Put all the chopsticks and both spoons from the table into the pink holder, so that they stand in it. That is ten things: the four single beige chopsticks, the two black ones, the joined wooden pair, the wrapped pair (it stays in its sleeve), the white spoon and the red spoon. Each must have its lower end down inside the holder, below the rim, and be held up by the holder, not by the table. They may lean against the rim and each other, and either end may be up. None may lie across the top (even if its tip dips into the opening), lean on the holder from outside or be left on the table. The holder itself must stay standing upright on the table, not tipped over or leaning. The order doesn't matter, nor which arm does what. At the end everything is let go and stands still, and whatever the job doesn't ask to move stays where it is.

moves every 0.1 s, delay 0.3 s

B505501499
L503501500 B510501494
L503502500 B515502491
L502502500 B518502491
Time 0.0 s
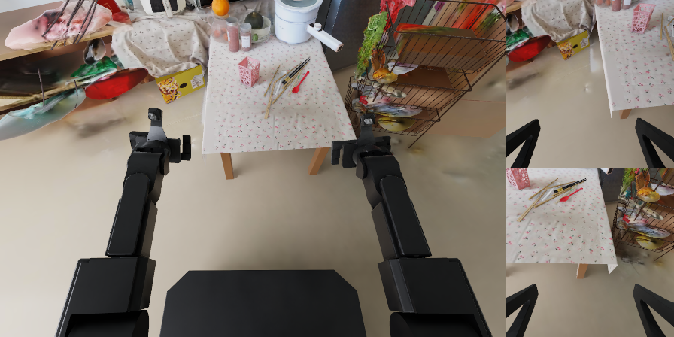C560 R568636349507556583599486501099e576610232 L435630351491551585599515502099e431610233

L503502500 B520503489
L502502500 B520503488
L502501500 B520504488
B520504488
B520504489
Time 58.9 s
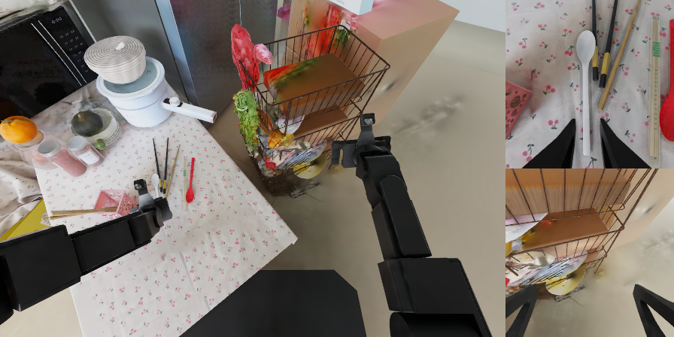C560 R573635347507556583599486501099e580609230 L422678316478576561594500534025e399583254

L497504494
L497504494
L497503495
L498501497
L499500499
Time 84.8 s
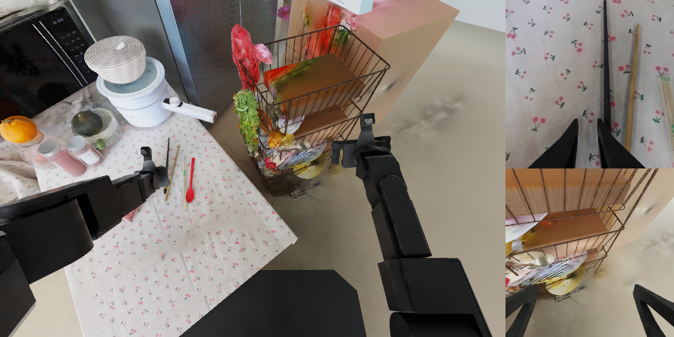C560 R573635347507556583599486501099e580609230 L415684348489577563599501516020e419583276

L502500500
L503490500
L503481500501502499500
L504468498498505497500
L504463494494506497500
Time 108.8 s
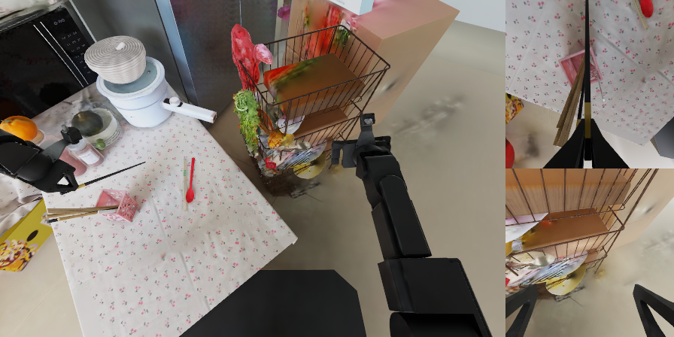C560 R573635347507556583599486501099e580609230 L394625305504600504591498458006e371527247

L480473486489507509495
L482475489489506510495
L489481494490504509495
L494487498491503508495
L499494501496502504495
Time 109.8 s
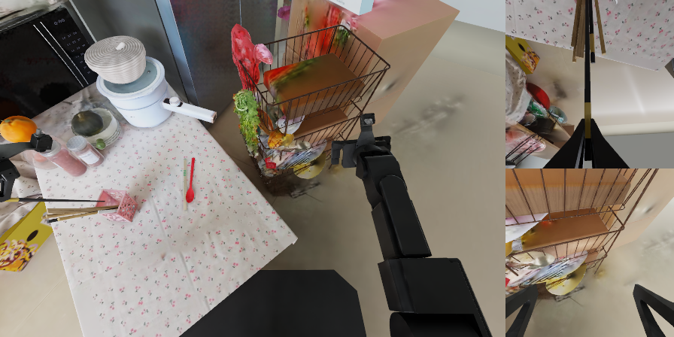C560 R573635347507556583599486501099e580609230 L378606290477592468580499440006e369520242

L502500504
L501501502
hold
hold
hold
hold
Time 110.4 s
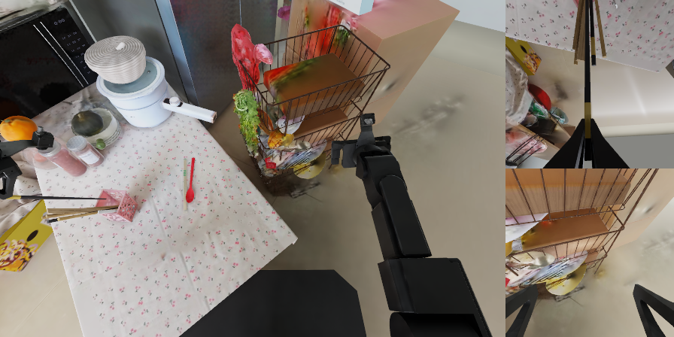C560 R573635347507556583599486501099e580609230 L379605291477592469579499439006e370521244

hold
L507510508496500503495
L513519516493500505495
L519528521492501505495
L514531517492500506495
L505524509493499505495
L503521511495498505495
L503523511496497505495e520508533
L504525508496498503495e520507532
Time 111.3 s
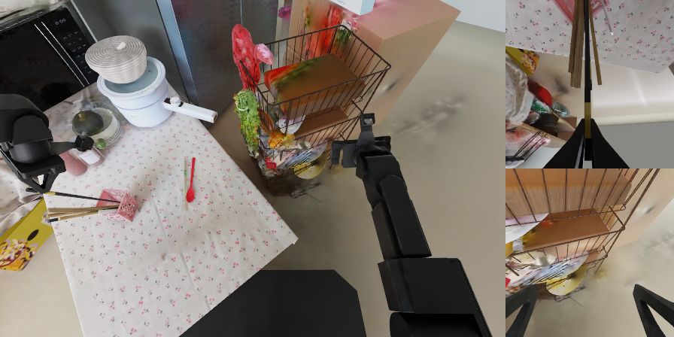C560 R573635347507556583599486501099e580609230 L387616299470587460578498437006e376528259

L502520507497500503495
L497510503498498502516
L495504499499498501516
L504503498504496499531e501491504
L513504498508494498520e500489502
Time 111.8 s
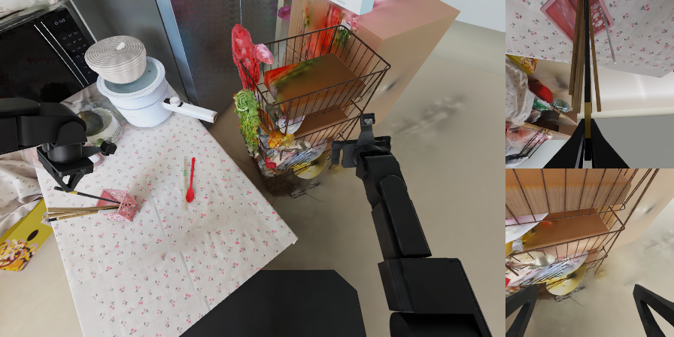C560 R573635347507556583599486501099e580609230 L390625304466583456578499438006e383531272

L522502501511495497511
L532506501513494494500
L533511499514492494500
L532515496514491494500
L531521492512492494500
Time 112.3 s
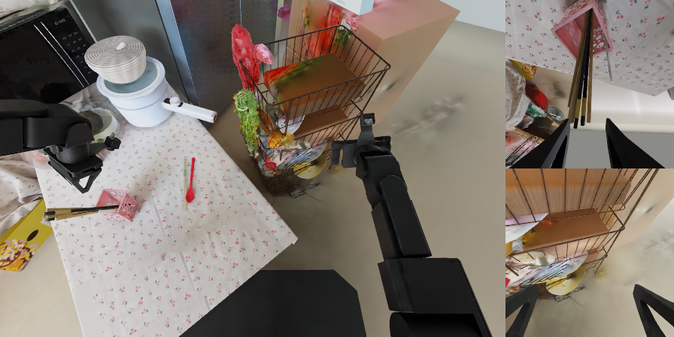C560 R573635347507556583599486501099e580609230 L394628306469588463583506444037e385529274

L531522494512493494500
L521514493506496496500
L524516494506496495500
L529522501512493495500
L526520494506496495500
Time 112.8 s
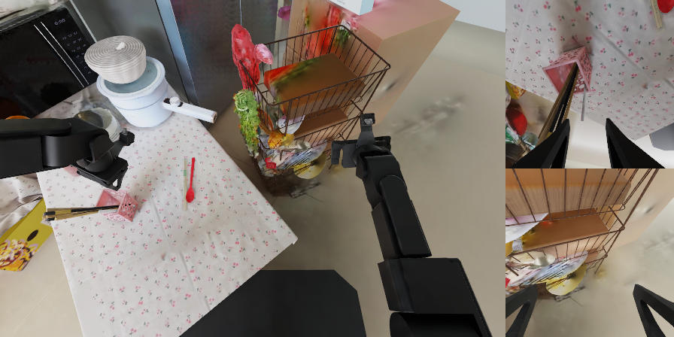C560 R573635347507556583599486501099e580609230 L410635310480597488591514461037e384534273

L528521491505497495500
L525522501512493495500
L524521495507496495500
L526524491506496495500
L524525500512493496500
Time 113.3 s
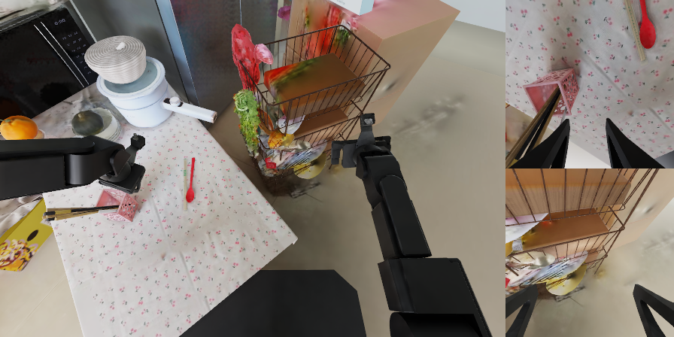C560 R573635347507556583599486501099e580609230 L419643314485599507595516474037e386542273

L520522495506495496500
L521526492506495495500
L516527501513492496500
L512525493505494497500
L513528492505493497500
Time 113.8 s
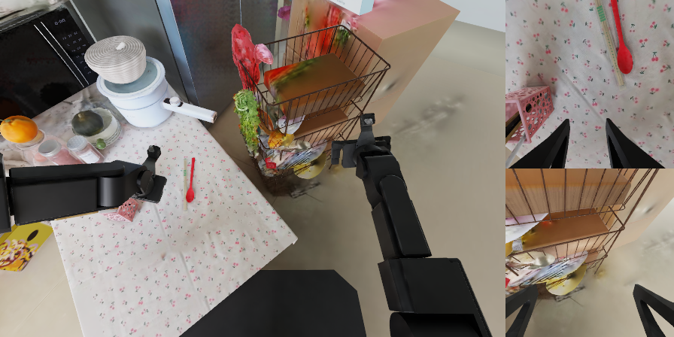C560 R573635347507556583599486501099e580609230 L430652315491597524598513484037e391554273

L509528503513490497500
L512537497513489495500e516546475
L512538489510491495500e516544473
L501526492505493498500
L495520498506493499500
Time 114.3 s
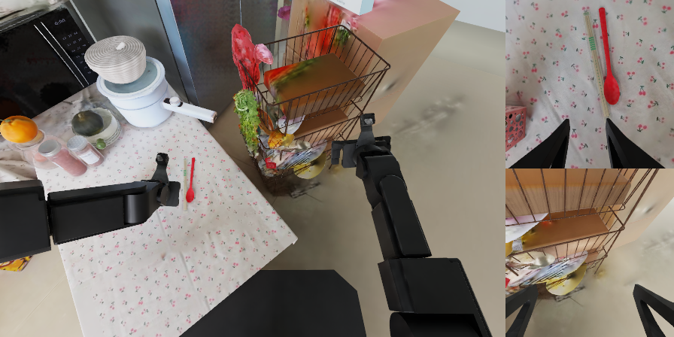C560 R573635347507556583599486501099e580609230 L439663318493589546600509498037e396568269

L496516503509492499500
L498522493505493498500
L500520488501495498500
L494515492501496500500
L492512497502496500500
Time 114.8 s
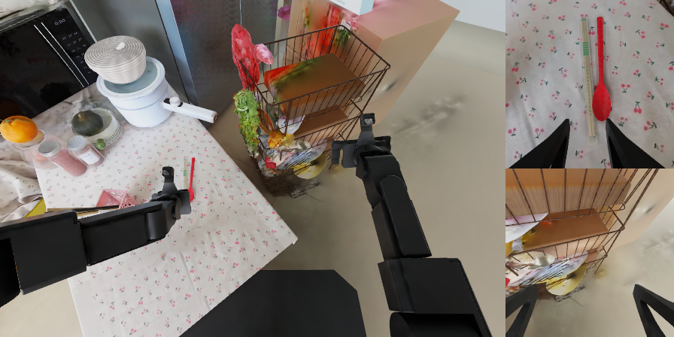C560 R573635347507556583599486501099e580609230 L443672319493580560600503509037e402581261

L494514495500497500500
L496516492499497500500
L496514493500497500500
L496515492500497499500
L495512492
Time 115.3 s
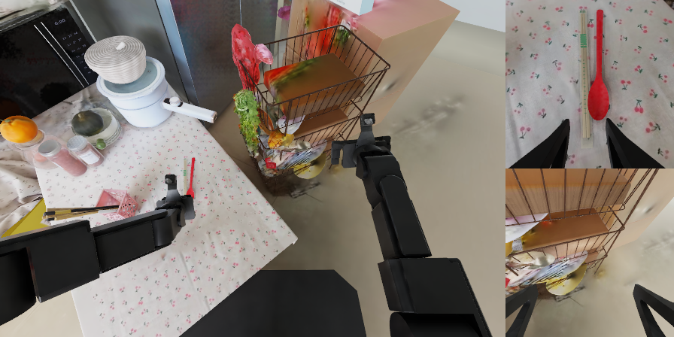C560 R573635347507556583599486501099e580609230 L443676318492577563599501512037e405585259

L493509492498497501500
L494506493
L495506493
L496506493
L495506493
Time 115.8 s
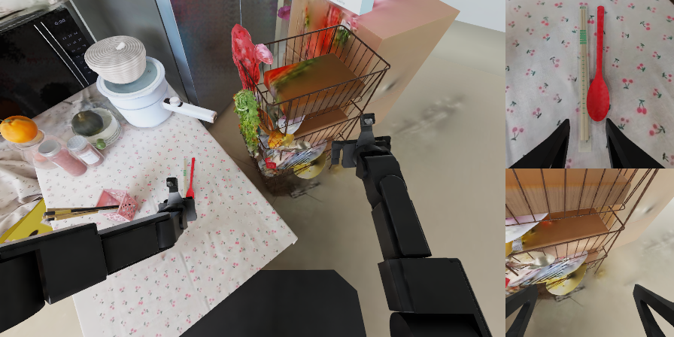C560 R573635347507556583599486501099e580609230 L444679318491576565599500514037e407587258

L496505494
L497503497
hold
hold
hold
